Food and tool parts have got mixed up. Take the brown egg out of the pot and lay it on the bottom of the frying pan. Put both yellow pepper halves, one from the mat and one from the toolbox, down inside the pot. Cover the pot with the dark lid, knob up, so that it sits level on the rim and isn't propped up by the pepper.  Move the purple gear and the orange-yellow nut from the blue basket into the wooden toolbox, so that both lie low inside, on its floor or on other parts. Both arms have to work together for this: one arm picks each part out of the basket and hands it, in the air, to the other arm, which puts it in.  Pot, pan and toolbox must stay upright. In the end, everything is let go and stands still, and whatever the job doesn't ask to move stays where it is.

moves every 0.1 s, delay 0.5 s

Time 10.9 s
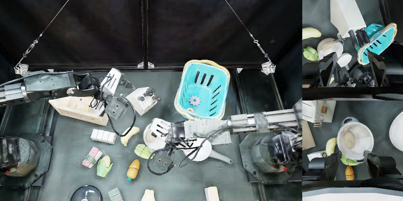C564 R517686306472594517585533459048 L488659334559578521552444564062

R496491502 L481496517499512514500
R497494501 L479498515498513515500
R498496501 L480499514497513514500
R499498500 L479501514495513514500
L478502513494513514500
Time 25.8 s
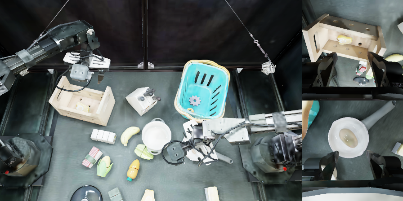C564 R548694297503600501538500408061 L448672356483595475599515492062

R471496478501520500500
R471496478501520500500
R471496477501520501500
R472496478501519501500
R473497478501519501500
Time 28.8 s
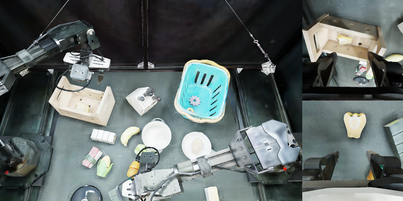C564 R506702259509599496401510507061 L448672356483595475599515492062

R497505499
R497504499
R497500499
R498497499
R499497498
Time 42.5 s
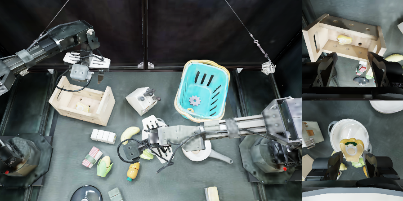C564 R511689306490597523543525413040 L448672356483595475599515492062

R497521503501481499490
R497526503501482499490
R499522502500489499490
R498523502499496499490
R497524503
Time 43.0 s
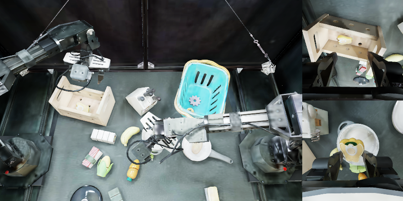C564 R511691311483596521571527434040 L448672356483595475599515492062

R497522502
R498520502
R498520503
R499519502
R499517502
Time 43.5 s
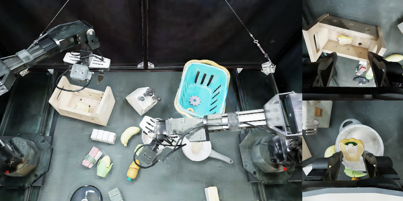C564 R510698312479596519581528449040 L448672356483595475599515492062

R499516502
R499516502
R500515502
R500516503
R500516502
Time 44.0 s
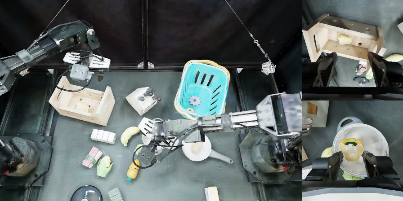C564 R509703313479596519582528450040 L448672356483595475599515492062

R500513501
R500510500
R501509500
R500508501
R501509501
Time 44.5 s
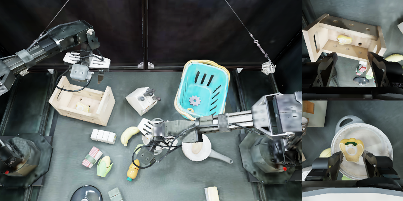C564 R508706313479596519582528450040 L448672356483595475599515492062

R500505501
R499503500
R499502500
R499501500500500500514
R499499500500500501507
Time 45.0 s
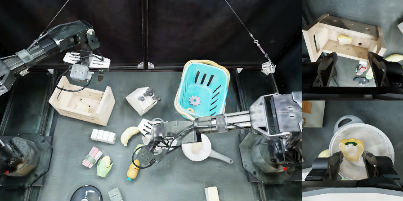C564 R508707313480596519582527450040 L448672356483595475599515492062

R499499499500500501505
R498498500
hold
hold
hold
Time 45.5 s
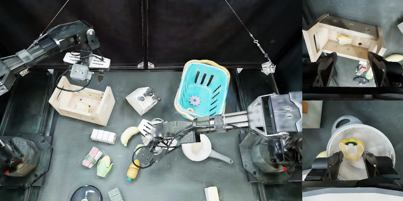C564 R509709314481596519582526449042 L448672356483595475599515492062

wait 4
R500496500 L494508496
R501492499 L488517492499500500500
R502490499 L483526488
R501488498 L480530486499501500500
R502490499 L480530486
R501488498 L481532486
R501487498 L480534486
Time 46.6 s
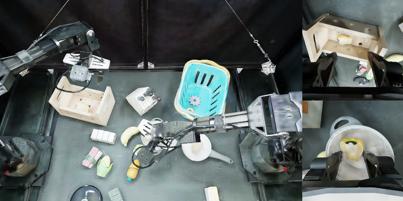C564 R508709314480596519582527449045 L447674356483595475599515492062

R501486497 L481533486
R501482496 L484536488
R501478495 L488538488
R499482496 L491528492
R499473496499501501515 L492524491
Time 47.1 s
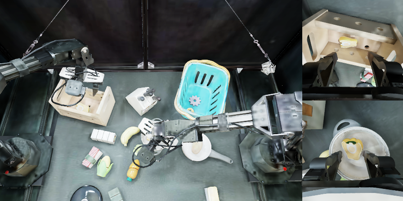C564 R509705314480596519581527448046 L440687350483595474598515491062

R499464494497505502515 L492523492
R502455497494509504509 L494523493
R506455501492513505500 L496520495
R505466503494511504500 L497514496
R511472511494510504500 L496510496
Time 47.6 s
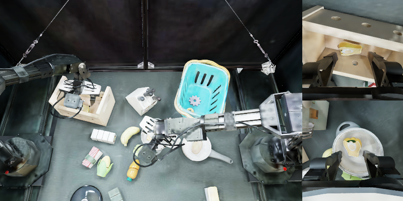C564 R511699313481596519581526447049 L436699345484596475599514491062

R519475516494510504500 L497506497
R525476521494511504500 L497505496
R531482523494511502500 L497505496
R532486523494510502500 L497505496
R533489524494509502500 L497504497
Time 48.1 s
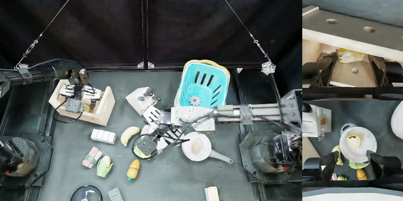C564 R513684313479597513572524435061 L435706345484596475599514491062

R522494515496506501500 L499502498
R523496515495506501500
R527498516494507501500
R533497523493510502500
R523498518495508501500
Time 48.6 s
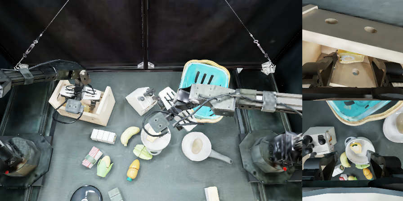C564 R524675323475596509558522422061 L435707344484595474599514491062

R522501515495507501500
R525503516494507502500
R532503523493510502500
R524504517494508501500
R523506516494507501500
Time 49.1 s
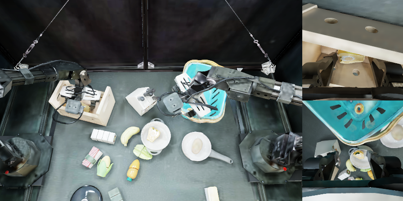C564 R535672332473596506547518414061 L434707344483595474598515491062

R524508516494506502500
R531510522493509502500
R522508515495507501500
R519510511495505501500
R517511508495503501500
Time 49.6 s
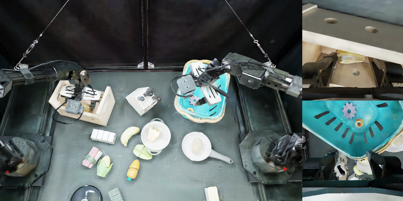C564 R545672341470595503535514407061 L434707344483595474598515490062

R519512511495505501500
R518513510494505500500
R513512506495503500500
R509510503495502500500
R506510502495503500500
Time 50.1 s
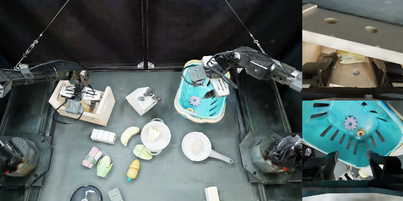C564 R555674349468595501526509404061 L434707344483595474598515490062

R505511503495503501500
R505512503495504501500
R505512504495505501500
R504511503495504501500
R503510502495503501500
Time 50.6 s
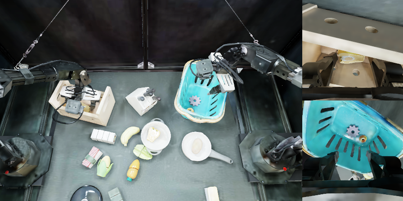C564 R561676354466594500519506402061 L434707344483595474598515490062

R502508501496502501500 L500500500500500500460
R501506499 L500499500500500500460
R500506498 L500500500501501500460
R500506498 L500500500500500500460
R500506498 L500499501501500500460
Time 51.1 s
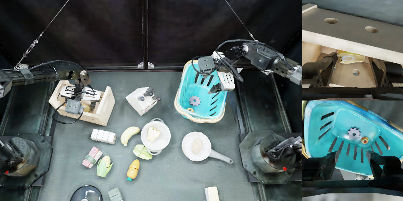C564 R563678356464593498512503401061 L434707344483595474598515490062

R500505498
R500503498
R500502498
hold
hold
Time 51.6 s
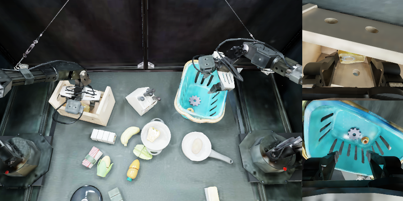C564 R563679357463593497511501401061 L434707344483595474598515490056

hold
L502496503
L502492507
L504487511
L506484513
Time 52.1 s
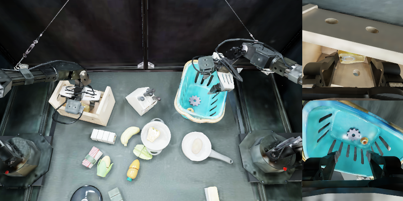C564 R563680356464593496511500401061 L434707344483595474598515490056

L506479512
L506475513
L507467514
L509459515
L509448514500495497490
L509442511500489496490
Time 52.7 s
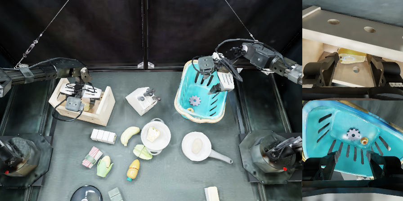C564 R563680356464593496511500401061 L435704345482595474598516490056

L520445498499484495490
L532452485499482495490
L538467476499486496490
L538477473499491496490
L536483473500494496490
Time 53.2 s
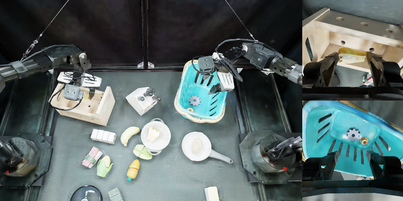C564 R563680356464593496511500401061 L437688349483595473599515493056

L526487483500496496490
L527490484500495496490
L531491481500493496490
L537491477500492496490
L529493482500495496490
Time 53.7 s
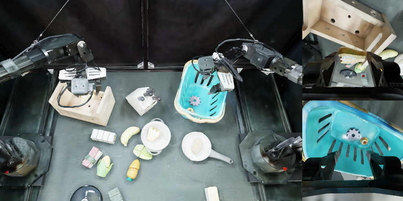C564 R563680356464593496511500401061 L449673341494595469598512516056

L530496484500495496490
L534498484499493497490
L540499480499492497490
L531498484499495497490
L533499487499494496490
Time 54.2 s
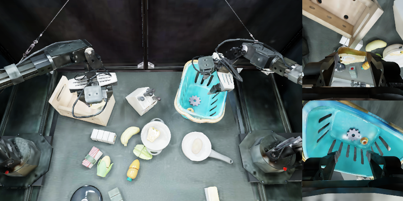C564 R563680356464593496511500401061 L461670332499595468596509525056

L537501487499492496490
L542503484499491496490
L532501486499495496490
L534501488500495496490
L538504490500493497490
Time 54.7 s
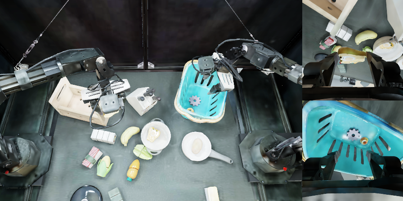C564 R563680356464593496511500401061 L473670324505595468594507535056

L544505488499492496490
L534503490499495496490
L534504490499495496490
L537507490499494496490
L543509488500493496490
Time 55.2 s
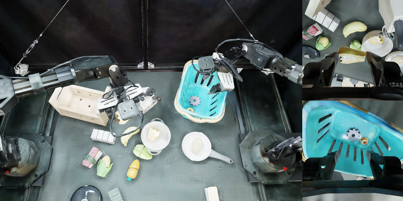C564 R563680356464593496511500401061 L486672319511594468589505545056

L532505490500495496490
L530511491499493495490
L531516493499490495490
L534522492499488495490
L526528491499489495490
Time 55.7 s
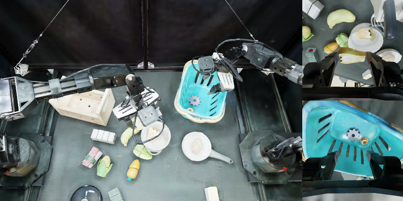C564 R563680356464593496511500401061 L500677315516594469584504554056

L517530494499490495490
L508531497499492497490
L506528497499494498490
L506524497499496498490
L507516497
